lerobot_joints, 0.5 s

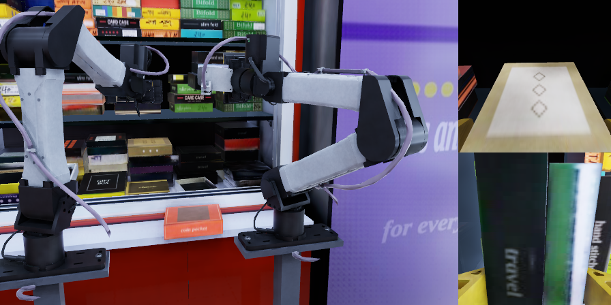R joints 21 29 31 1 13 -92, 262 -169 344, 99 14 6, -6 1 100, 63. L joints -30 92 63 20 -29 -5, 465 52 299, 99 -2 -12, -2 -100 1, 94. Camera -688 83 354, 95 -26 -20, -26 -97 0
{"right_j1.pos": 21.0, "right_j2.pos": 28.7, "right_j3.pos": 30.7, "right_j4.pos": 1.3, "right_j5.pos": 13.4, "right_j6.pos": -91.8, "right_grip.pos": 67, "left_j1.pos": -30.2, "left_j2.pos": 92.0, "left_j3.pos": 63.3, "left_j4.pos": 20.0, "left_j5.pos": -28.6, "left_j6.pos": -5.3, "left_grip.pos": 100}

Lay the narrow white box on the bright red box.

{"right_j1.pos": 21.0, "right_j2.pos": 28.7, "right_j3.pos": 30.7, "right_j4.pos": 1.3, "right_j5.pos": 13.4, "right_j6.pos": -91.8, "right_grip.pos": 52, "left_j1.pos": -30.6, "left_j2.pos": 92.5, "left_j3.pos": 62.5, "left_j4.pos": 20.3, "left_j5.pos": -28.8, "left_j6.pos": -4.8, "left_grip.pos": 80}
